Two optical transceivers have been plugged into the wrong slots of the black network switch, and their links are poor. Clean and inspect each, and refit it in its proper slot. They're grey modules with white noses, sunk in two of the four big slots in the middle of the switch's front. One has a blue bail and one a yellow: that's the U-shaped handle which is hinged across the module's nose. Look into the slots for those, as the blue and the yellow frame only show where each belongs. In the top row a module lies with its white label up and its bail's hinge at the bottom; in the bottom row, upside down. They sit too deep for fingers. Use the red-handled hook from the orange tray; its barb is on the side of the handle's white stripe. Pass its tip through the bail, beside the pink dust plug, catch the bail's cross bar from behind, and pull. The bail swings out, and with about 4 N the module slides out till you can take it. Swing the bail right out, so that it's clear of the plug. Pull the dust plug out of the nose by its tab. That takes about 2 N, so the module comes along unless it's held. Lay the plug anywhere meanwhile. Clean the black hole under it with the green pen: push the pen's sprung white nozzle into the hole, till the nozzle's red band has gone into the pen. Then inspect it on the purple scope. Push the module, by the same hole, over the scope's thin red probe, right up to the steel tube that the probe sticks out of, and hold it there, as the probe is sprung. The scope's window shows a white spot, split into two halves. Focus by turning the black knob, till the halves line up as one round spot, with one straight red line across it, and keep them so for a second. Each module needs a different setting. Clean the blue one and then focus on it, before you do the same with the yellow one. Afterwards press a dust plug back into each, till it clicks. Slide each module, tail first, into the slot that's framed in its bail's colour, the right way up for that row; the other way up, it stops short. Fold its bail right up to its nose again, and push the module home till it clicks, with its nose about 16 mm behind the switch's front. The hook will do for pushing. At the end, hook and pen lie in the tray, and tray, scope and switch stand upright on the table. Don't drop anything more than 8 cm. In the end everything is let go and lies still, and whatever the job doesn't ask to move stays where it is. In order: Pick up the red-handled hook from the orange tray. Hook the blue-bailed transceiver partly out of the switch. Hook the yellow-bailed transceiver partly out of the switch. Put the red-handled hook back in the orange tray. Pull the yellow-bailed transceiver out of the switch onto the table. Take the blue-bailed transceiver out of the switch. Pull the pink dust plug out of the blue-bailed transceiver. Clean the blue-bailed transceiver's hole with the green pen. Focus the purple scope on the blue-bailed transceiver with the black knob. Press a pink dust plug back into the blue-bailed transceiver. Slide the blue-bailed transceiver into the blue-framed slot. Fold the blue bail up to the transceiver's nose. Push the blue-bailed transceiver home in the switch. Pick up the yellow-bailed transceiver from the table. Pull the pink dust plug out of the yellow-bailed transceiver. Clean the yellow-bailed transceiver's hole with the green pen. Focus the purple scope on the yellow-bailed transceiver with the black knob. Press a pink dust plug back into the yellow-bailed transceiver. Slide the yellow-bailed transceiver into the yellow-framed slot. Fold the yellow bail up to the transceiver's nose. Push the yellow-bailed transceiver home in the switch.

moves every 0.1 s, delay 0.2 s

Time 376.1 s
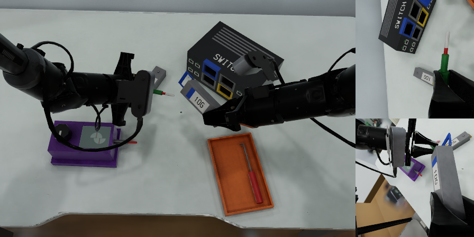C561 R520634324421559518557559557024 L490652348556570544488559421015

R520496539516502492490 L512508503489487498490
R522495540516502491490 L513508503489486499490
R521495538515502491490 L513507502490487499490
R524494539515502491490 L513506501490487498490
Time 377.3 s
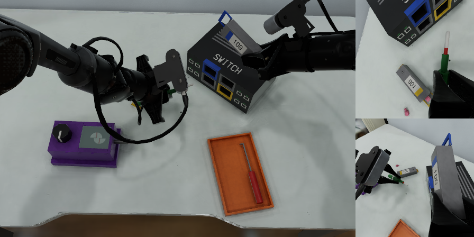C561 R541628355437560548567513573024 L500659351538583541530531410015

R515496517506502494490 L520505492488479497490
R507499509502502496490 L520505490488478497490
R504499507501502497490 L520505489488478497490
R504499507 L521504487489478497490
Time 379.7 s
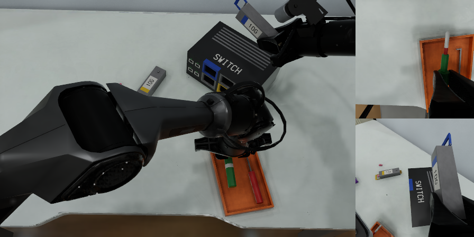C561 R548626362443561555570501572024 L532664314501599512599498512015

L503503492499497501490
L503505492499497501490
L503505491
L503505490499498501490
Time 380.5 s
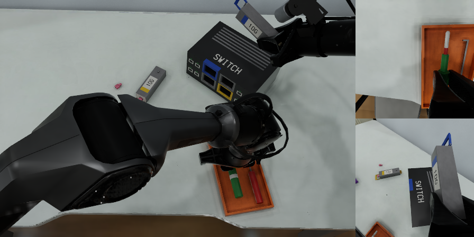C561 R548626362443561555570501572024 L533668311499600510598499519015

L502498496
L501498496
L501498496
L501498496
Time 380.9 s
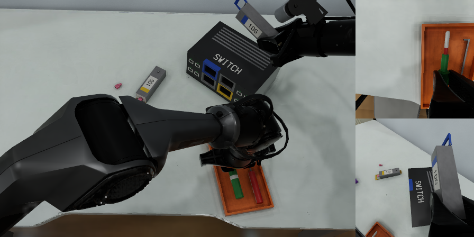C561 R548626362443561555570501572024 L533668311499600510598499519015

L501498496
L501498496
L501498496
L501498497
L501498498
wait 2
L500498501
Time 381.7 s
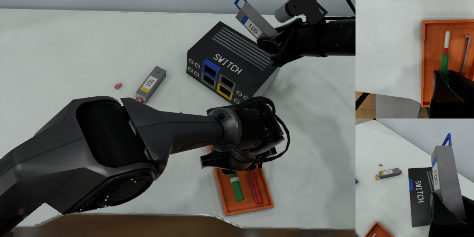C561 R548626362443561555570501572024 L534668310498600509598500518015

L500499501
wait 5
L501507501
L501515502
L501519502
L500520502
L501513503
L502507504
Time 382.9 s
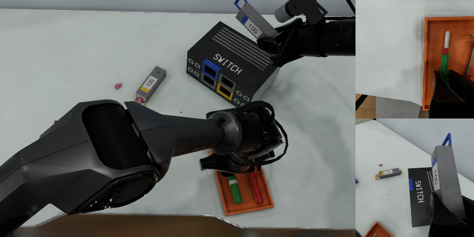C561 R548626362443561555570501572024 L533672309497600508598502519015

L503503505502500499516
L503502505502500499516
L502502504501500499513
L501503503
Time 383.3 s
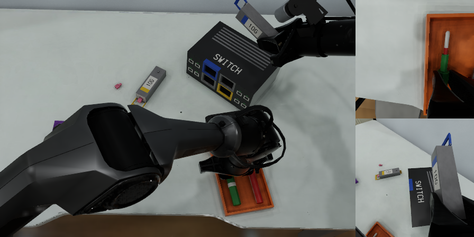C561 R548626362443561555570501572024 L533673309497600509598501519029

L501503503
L500503503
L500490502
L499478501
L490470508500506500500
L481467516499510501500
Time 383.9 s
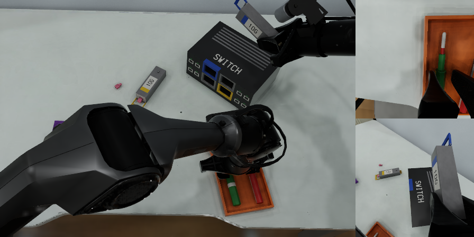C561 R548626362443561555570501572024 L533671309498600509598500519029

L481477515499510502500
L474486519498512502506
L467491522497514503506
L471494519498515502500
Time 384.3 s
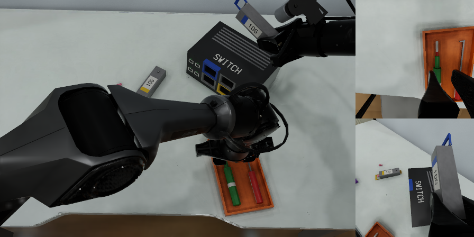C561 R548626362443561555570501572024 L528662314498600509600501508033

L469492522498516501505
L467491522498517500505
L472492519499515500500
L470492520499516499500
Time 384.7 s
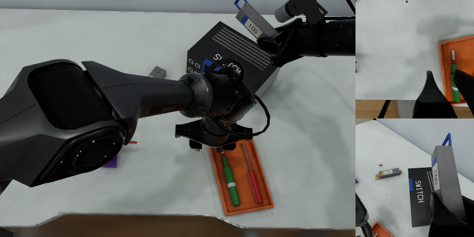C561 R548626362443561555570501572024 L518660319496600505600505492039

L467491519499518499500
L471492516499516499500
R490510494500496499490 L468492516499516499507
R480520488500492497490 L466491515499517499507
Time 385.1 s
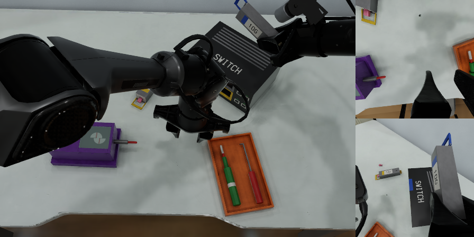C561 R548626362443561555570501572024 L507657325496600503596505473040

R478522487499491496490 L470492513499516499505
R476526483499489495490 L471493512500515499505
R476529479499489494490 L471493510500515499500
R474532477499487493490 L469493509500515499500
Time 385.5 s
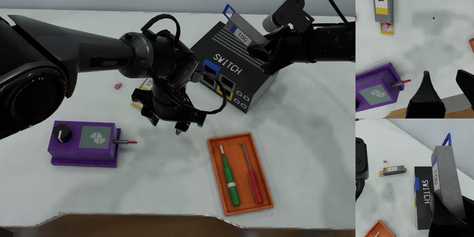C561 R541631359440562550564499577024 L498655328496600501591504459047

R481525481499491495490 L477495508500511499500
R482525479499491495490 L477495507500511499500
R481527477499490495490 L475494506500512498500
R479531473499488494490 L470493506500515498500
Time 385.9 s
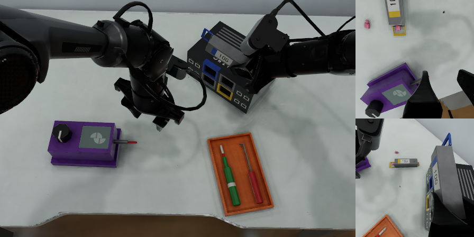C561 R533640353438567542552495585024 L488653330496600500584503445049

R484525477499490495490 L477495506501511498500
R484525475499490495490 L477495505501511499500
R484526473499489495490 L475495503501512499500
R482531469499487494490 L470494502501515499500
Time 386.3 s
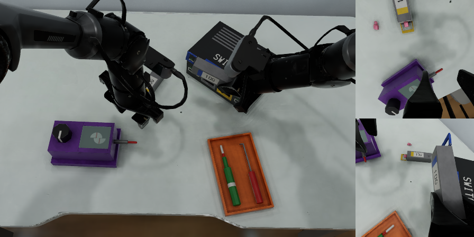C561 R527647347437570534541493591024 L480651331497600500576502435049

R486525474499490495490 L477495503501511499500
R487524473499489495490 L476496502501511498500
R487525470499488495490 L475496500501512498500
R485529465499486494490 L470496499500515498500
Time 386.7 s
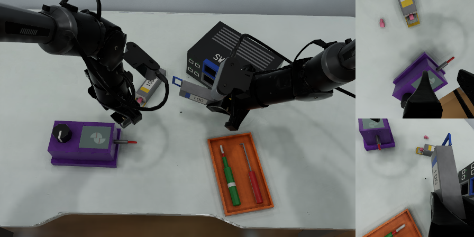C561 R522654340437573527531491595024 L473649331497600499568501426049

R489524471499489495490 L477497500501511499500
R490524470499489495490 L477498499501511499500
R490524467499488495490 L475500497501513499500
R489527463499487494490 L470501496501516499500
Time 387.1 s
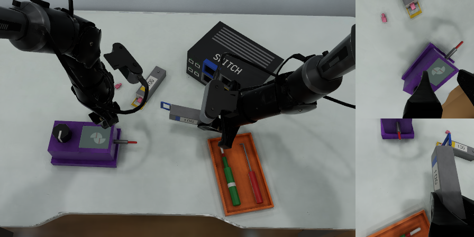C561 R517661332438576519517490598024 L465648330498600499557500418049

R483521469498490495490 L467504494501517499500
R481514479498494497490 L469506494501515499500
R481507488499497499490 L472507494501514499500
R484503495 L480505496501511499500
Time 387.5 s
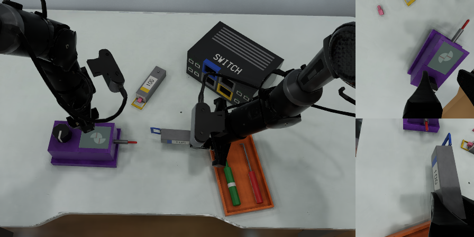C561 R512668323440579510504491599024 L455649327498600498542499409049

R491502498 L484504497502509499500
R497501498 L486503497502507499500
R500502498 L487503497502506499500
R500502498 L489503497501505499500
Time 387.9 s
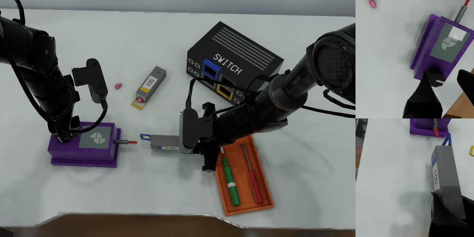C561 R508668323440579510503490599024 L449651325499600498532499405049

R500501498 L490503498501505499500
R500501498 L490503498501504499500
R500501498 L490502498501504500500
R500501498 L491502498501503500500
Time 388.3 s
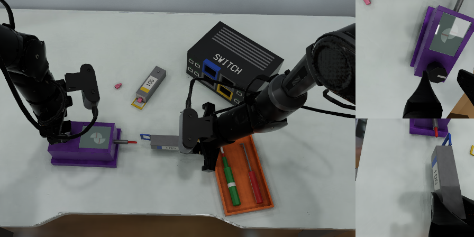C561 R508668323440579510504490599024 L446651324499600498526498403049

R500501498 L494501500
R500501498 L496501501
R500501498 L497500501
L497500501
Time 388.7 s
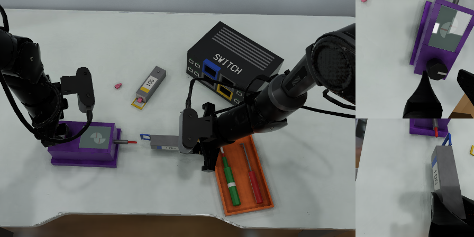C561 R508668323440579510503490599024 L445652323499600498524498403049

L497500501
L497500501
L497500501
L497500501
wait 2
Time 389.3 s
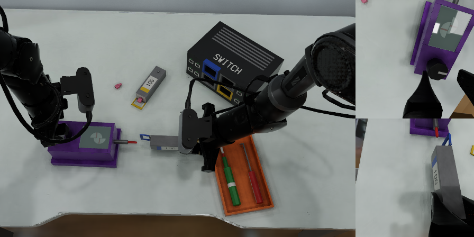C561 R508668322440579510504490599024 L445652323499600499523499403049

hold
hold
hold
R497499498
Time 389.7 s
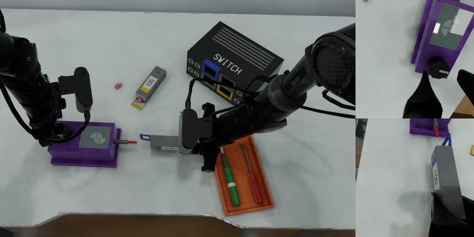C561 R508668322440579510503490599024 L444652324500600499524499403049

R493497496
R494497497
R493497498
R492497500
R492497500
R491497501
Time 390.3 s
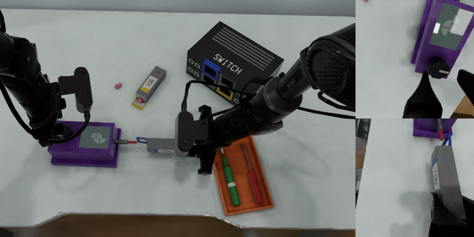C561 R506669320440580509503491600024 L444652324500600499524499403049

R489497502
R488496503
R490496503
R494497503
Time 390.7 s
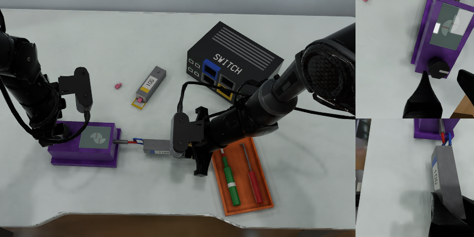C561 R504669320441580509504492600024 L444652324500600499524499403049

R497498503
R497498503
R498498503
R498498503
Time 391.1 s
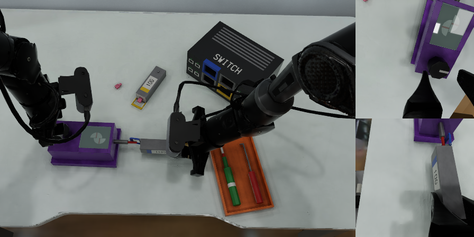C561 R503668320440580509504491600024 L444652324500600499524499403049

R498498503
R498498503
R498498503
R498498503
R498499502
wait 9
R497499501
R494499501
R492498501
R491499500
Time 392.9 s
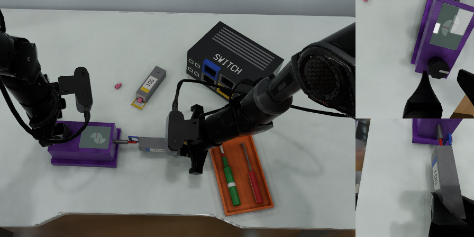C561 R501668321440579510504490599024 L444652324500600499524499403049

R491500500
R489499499
R490498499
R491498499
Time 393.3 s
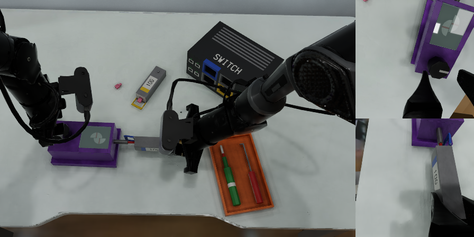C561 R499668321441580510504490599024 L444652324500600499524499403049

R490498499
R488498499
R490498499
R492498499
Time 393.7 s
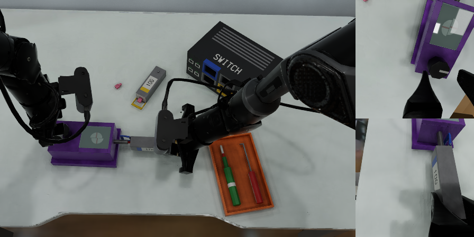C561 R496668322441580510504490599024 L444652324500600499524499403049

R495498499
R495498499
R495498498
R495498499
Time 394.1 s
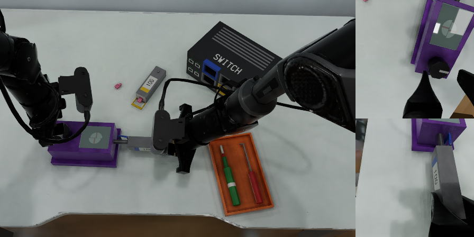C561 R496668322441580510504490599024 L444652324500600499524499403049

R495498499
R495498498
R495497498
R495497499
R496498498
R495498498
R495497499
R496497498
R497498499 L500502500500494500500
R498497500 L500503499500488500500
R498497500 L500504499500480500500
R498498499 L500504499499476500500
R498497499 L500505499499475500500
R498497500 L500506499499475500500
R498498499 L500508499499476500500
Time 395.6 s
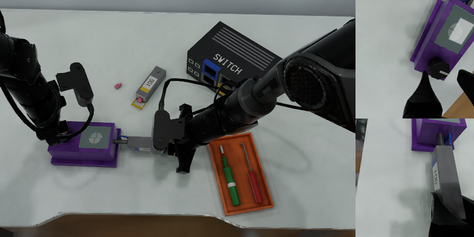C561 R496668322441580510504490599024 L444652324500600500546500411049

R498497499 L501510499499477500500
R498497500 L500513498499484500500
R498497499 L500514498499491501500
R498497499 L500514498499496501500
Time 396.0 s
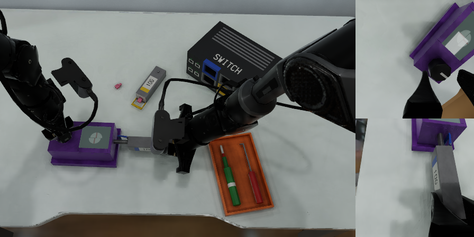C561 R496668322441580510504490599024 L444654324501600500567499426049

R498497500 L500514498
R498497500 L500514498
R498497500 L500514498
R498497499 L500510498
